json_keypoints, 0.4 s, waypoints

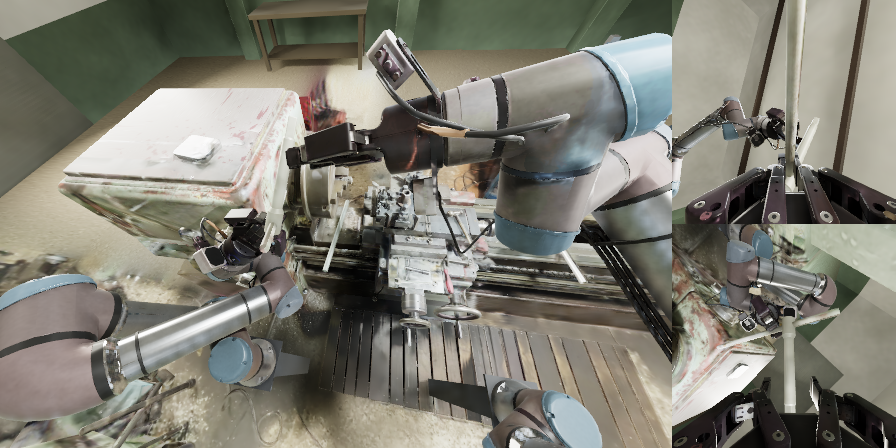R 264 170 962, 5 95 -30, -69 25 68, 55. L 230 236 859, 8 -70 71, 20 71 67, 12. Camera 31 77 1162, 54 14 -83, 14 -99 -7
{"right": {"points": [258.3, 55.6, 998.9, 289.9, 160.3, 937.0, 238.3, 179.2, 987.5]}, "left": {"points": [220.8, 320.1, 773.2, 233.5, 248.0, 869.7, 227.0, 225.0, 847.9]}}

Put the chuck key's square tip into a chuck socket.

{"right": {"points": [258.0, 45.5, 1001.2, 291.1, 149.4, 937.0, 236.0, 169.7, 991.6]}, "left": {"points": [220.9, 319.3, 773.6, 232.0, 242.9, 866.0, 227.9, 228.6, 852.6]}}
